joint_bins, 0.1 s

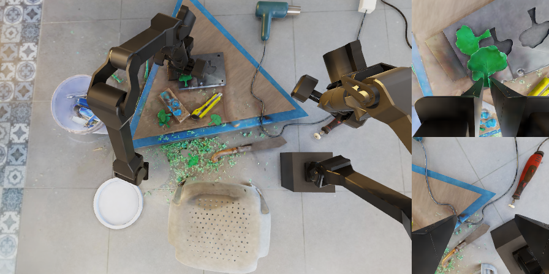R joints 19 69 56 -69 11 48, 210 -271 250, 20 -13 -97, -50 -87 2, 86. L joints -22 127 92 -56 0 -2, 381 157 117, -1 1 -100, -34 -94 0, 8. Camera 55 34 796, 10 5 -99, 0 -100 -5

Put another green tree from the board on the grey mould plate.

128 128 128 128 128 128 255 124 144 152 119 127 101 9
